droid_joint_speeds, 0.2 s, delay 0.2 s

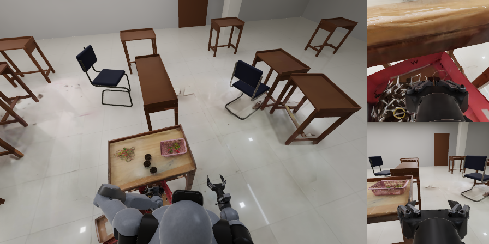R joints -101 70 30 129 17 -13 -2, 409 -196 314, 95 18 -27, 19 -98 0, 90. L joints 18 -45 81 -93 -92 -26 -54, 414 233 15, 68 9 -73, 13 -99 0, 4. Camera -78 11 1427, 66 3 -75, 6 -100 1

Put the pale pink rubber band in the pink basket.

[0.00, 0.00, 0.00, 0.00, 0.00, 0.00, 0.00, 0.00, 0.10, 0.26, -0.01, -0.73, 0.44, 0.01, -0.56, 0.99]
